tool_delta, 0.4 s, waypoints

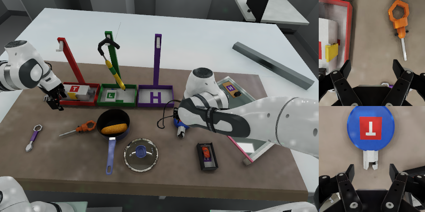R 171 741 416, -1 100 -2, 98 0 -21, 65. L -458 724 501, 9 100 -5, 15 -6 -99, 84. Camera 851, 4 82 57, 100 -5 0

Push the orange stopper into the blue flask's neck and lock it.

R501497525500502500500 L546533511506494490500
